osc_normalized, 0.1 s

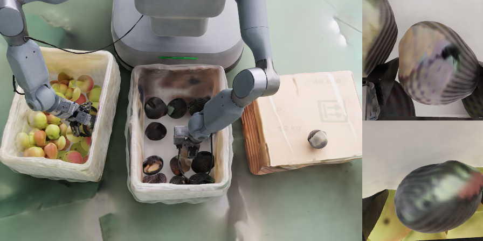R 316 -335 143, 4 51 -86, 93 -33 -15, 101. L 372 55 26, 1 -11 -99, -100 -4 0, 77. Camera 933 -4 1924, -34 1 -94, -2 100 2

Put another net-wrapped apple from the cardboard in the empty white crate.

[0.007, -0.017, 0.001, 0.000, 0.000, 0.000, -1.00, 0.001, 0.000, 0.003, 0.000, 0.000, 0.000, 0.31]
